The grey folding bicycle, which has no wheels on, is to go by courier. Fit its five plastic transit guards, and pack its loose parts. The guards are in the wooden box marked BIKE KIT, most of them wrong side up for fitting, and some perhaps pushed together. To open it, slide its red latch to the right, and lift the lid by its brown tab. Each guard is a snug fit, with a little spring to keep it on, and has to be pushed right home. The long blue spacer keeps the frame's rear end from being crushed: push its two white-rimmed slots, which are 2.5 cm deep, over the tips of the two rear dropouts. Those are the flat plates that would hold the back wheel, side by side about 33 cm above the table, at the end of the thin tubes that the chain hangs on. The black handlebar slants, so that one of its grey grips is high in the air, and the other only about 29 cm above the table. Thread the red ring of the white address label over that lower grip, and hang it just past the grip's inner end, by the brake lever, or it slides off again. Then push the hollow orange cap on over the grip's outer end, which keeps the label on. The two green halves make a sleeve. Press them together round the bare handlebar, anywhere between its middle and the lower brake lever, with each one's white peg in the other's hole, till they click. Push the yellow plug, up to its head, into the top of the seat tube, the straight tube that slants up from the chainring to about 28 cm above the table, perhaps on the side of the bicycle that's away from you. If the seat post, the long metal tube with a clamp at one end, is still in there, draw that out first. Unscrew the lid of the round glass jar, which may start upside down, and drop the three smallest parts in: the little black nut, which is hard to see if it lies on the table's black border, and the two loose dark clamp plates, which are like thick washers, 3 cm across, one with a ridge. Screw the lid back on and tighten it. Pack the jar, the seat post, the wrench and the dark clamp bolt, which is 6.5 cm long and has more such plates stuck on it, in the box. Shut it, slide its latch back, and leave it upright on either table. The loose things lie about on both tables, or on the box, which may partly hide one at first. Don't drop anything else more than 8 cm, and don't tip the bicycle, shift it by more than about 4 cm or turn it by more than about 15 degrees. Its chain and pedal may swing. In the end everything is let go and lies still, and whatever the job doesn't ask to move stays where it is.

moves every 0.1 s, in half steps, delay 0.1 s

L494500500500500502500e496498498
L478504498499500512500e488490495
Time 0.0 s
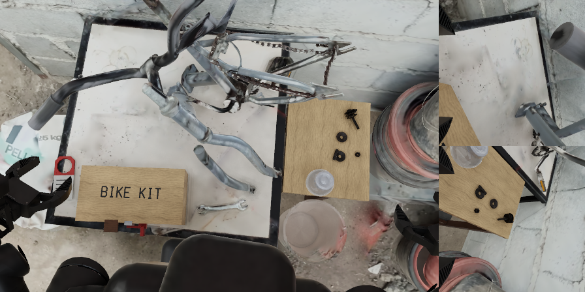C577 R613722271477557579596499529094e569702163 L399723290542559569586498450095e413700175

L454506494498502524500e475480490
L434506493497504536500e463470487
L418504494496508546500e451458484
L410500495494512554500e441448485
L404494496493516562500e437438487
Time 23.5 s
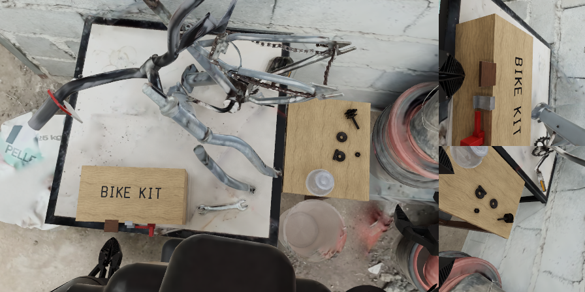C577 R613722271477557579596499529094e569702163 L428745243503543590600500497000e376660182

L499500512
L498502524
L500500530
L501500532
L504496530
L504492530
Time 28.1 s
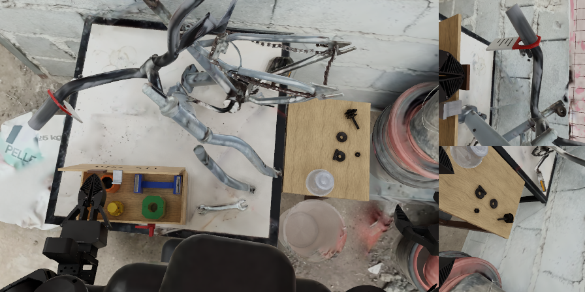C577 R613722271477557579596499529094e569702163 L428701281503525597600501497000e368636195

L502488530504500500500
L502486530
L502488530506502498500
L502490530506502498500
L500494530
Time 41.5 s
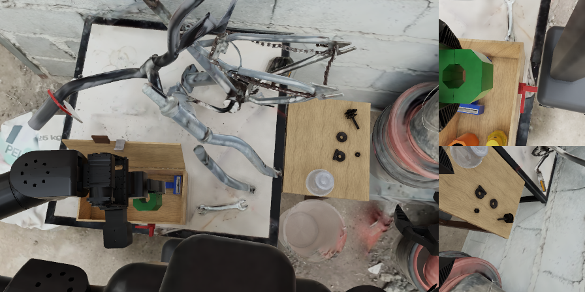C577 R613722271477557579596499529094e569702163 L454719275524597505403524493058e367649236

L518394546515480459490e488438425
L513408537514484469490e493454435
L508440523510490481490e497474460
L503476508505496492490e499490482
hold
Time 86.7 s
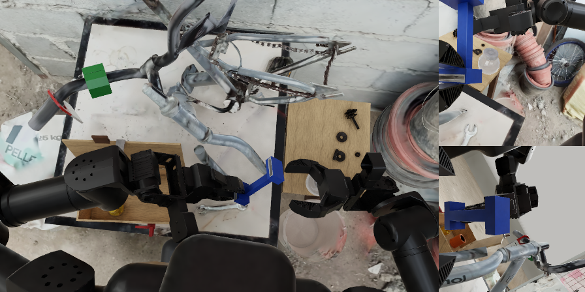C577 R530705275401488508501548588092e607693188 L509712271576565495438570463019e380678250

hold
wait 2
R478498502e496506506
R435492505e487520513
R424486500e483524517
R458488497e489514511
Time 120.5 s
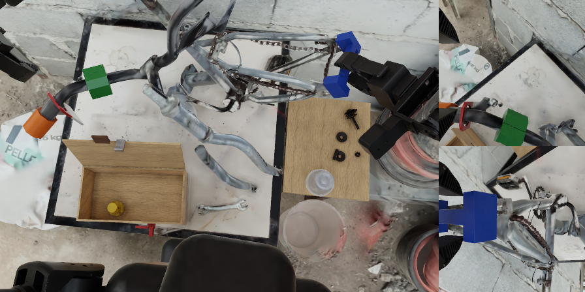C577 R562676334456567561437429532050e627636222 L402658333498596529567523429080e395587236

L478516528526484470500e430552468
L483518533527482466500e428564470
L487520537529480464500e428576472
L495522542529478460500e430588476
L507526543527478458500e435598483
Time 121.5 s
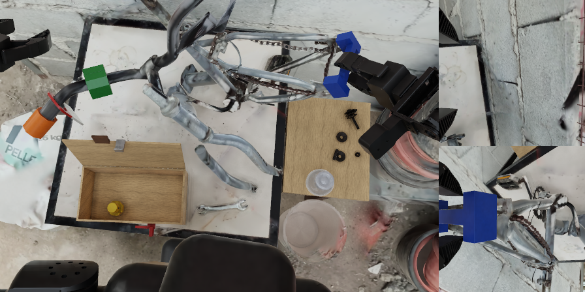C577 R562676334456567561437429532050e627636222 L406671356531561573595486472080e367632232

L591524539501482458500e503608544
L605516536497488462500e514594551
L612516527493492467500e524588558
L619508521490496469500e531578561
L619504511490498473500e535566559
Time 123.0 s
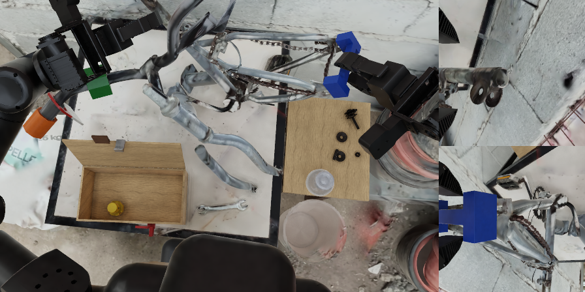C577 R562676334456567561437429532050e627636222 L460678363550556566580440490080e381669259

L504496500
L504496500
hold
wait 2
L511514517e513508513
L533540545e539524537
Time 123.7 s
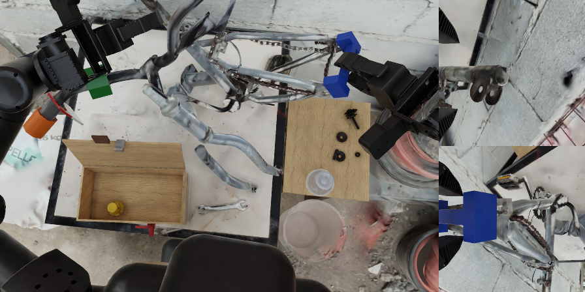C577 R562676334457567561437429532050e627636222 L461678364550556567580441490080e382669261

L540548547498500500500e545526542
L522526524e524512522
L501504508
L498498504
hold
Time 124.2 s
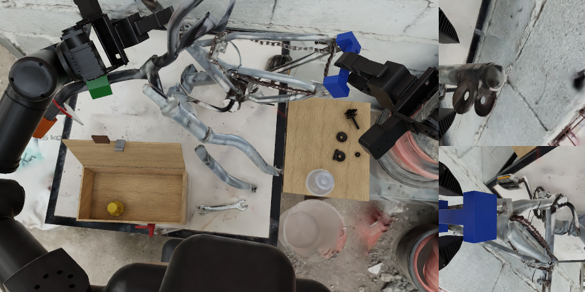C577 R562676334457567561437429532050e627636222 L466685370550556566580441490080e387673265

hold
hold
L498498500500500500460
L498498500500500500460
L498498500500500500460
L500500500500500500460
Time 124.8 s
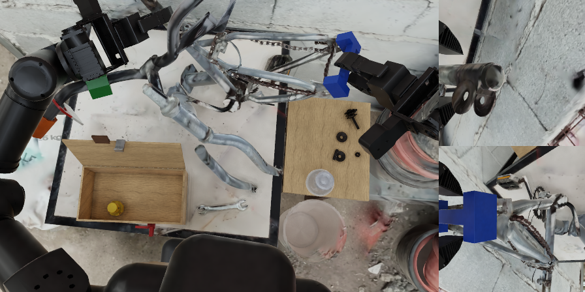C577 R562676334457567561437429532050e627636222 L466684370550556566580441490042e387673265

L500500500500500500460
L498498500500500500469
L500498500500500500474
L500498500500500500474
L500498500500500500474
hold
L496492502
L492486505
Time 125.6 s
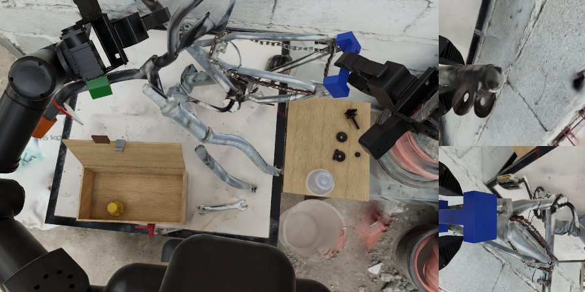C577 R562676334457567561437429532050e627636222 L466684370550557565580441490028e387672266

L487482509
L485480509
L485480509
L485480511
L489486507
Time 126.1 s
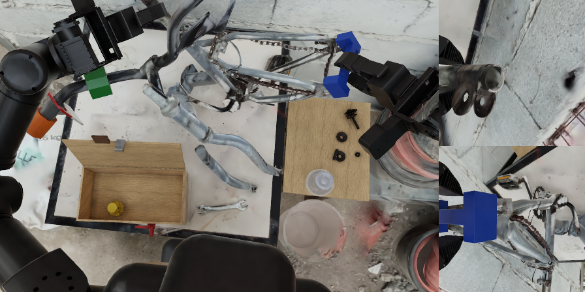C577 R562676334457567561437429532050e627636222 L463681372550557565580441490028e387671266

L494492504
L496496502
L496496502
L498496502
L498496502
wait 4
L494492504
L487482507
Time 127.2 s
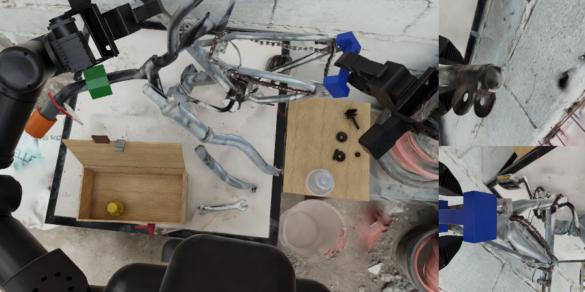C577 R562676334457567561437429532050e627636222 L462679372550557566580441490028e387669267

L483478509
L483478511
L485478509
L485478509
L485478509
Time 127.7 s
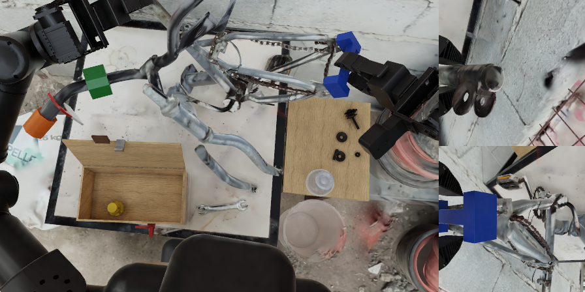C577 R562676334457567561437429532050e627636222 L458674374550556566580441490028e387666268

L485480509
L487480509
L487482509
L494490506
L502500500
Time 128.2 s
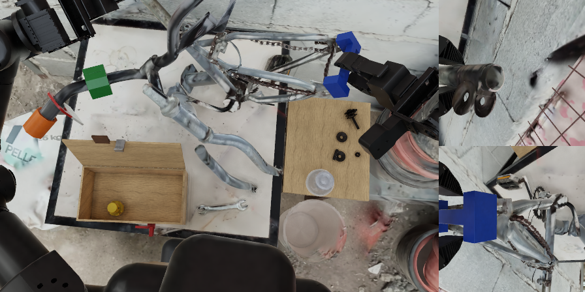C577 R562676334457567561437429532050e627636222 L454668377550556566580441490028e387664270

L504506498
L504506498
L504506498
L504506498
L504506498
L502504498
hold
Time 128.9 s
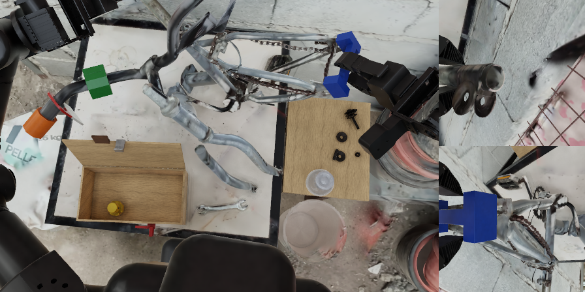C577 R562676334457567561437429532050e627636222 L454668377550556566580441490028e388663270

L496494504
L492486505
L485478509
L483476509
L483476509
L485478509
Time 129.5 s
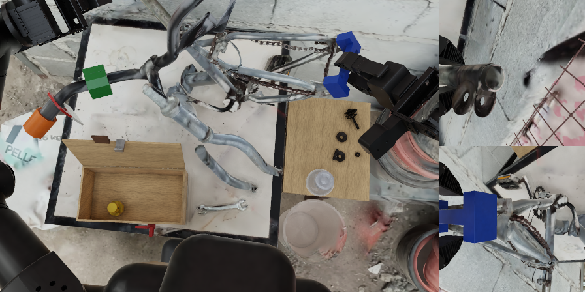C577 R562676334457567561437429532050e627636222 L452665378550557566580441490028e388661272

L485478509
L485476509
L483476511
L483476509
L485476509
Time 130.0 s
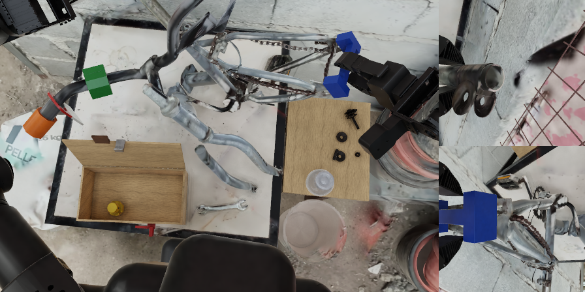C577 R562676334457567561437429532050e627636222 L448660380549557566580441491028e389657273

L487474509
L494482506
L500490502
L502496498
L502496500
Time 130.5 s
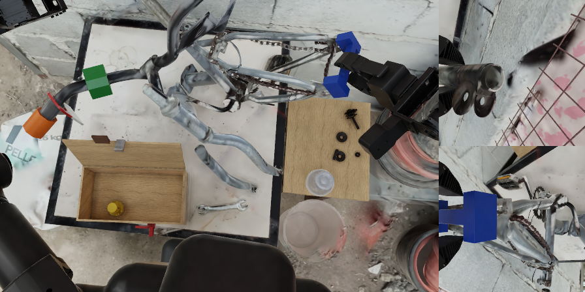C577 R562676334457567561437429532050e627636222 L446657381550557566580441490028e388653273

L500496500
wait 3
L501476486504506500490e492488495
L508426446512516505490e472464480
L511370390523530512490e447436454
L513350331529540518490e430422424
L509374284526544522490e424424398
L507422258522546522490e427442378
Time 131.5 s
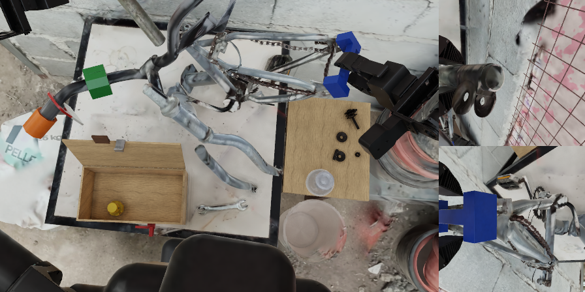C577 R562676334457567561437429532050e627636222 L450629346563552558577453457028e378642260

L503468255515544519490e440468371
L499502277507536517490e455492382
L500516325503528510490e471506407
L500516396502516506490e484510443
L499508462e496506480
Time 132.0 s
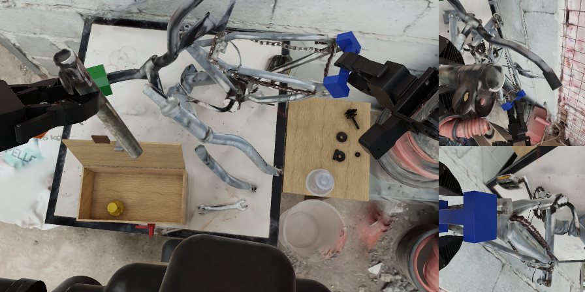C577 R562676334457567561437429532050e627636222 L452626296573555540564464432028e366637235

L498504496
L496504504
L496504502
L498502502
hold
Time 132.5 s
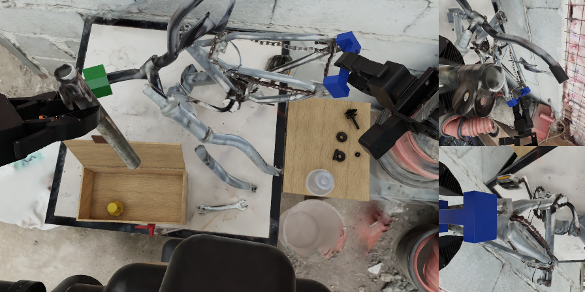C577 R562676334457567561437429532050e627636222 L451627295573556540564465432028e366637235

L504510504498502502490e502498506
L521532512493506508490e506494525
L545562518489510517490e514488549
L565596519484514527490e523482570
L579624510483520535490e533478585
L584648499485524543490e547474596
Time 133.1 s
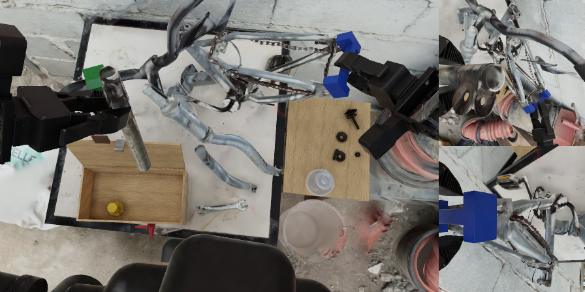C577 R562676334457567561437429532050e627636222 L464645299564572527564470429028e372634247

L580668482484528551490e562470603
L565682465487532557490e576468606
L544686451493536564490e590466601
L515684441497538566490e603466594
L485674439501540566490e610470583
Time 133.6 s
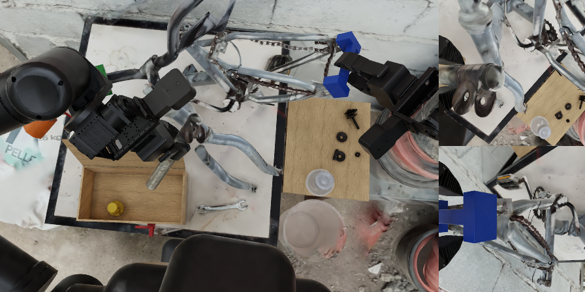C577 R562676334457567561437429532050e627636222 L478692291523597508550495414028e391626272

L454656444505542567490e613474571
L432632450507542563490e614476557
L417608463509542559490e609480543
L409580479512540553490e602484530
L415556489511534545490e587488521
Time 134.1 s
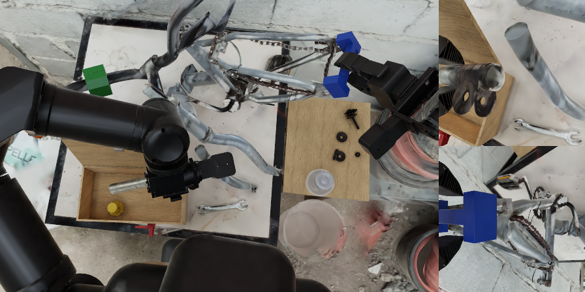C577 R562676334457567561437429532050e627636222 L462724280474595517512520403028e418621287

L424536496509528537490e571490512
L442522501508522527490e554492506
L464510503505514516490e530496502
L484502503502506506490e510498501
L496500502
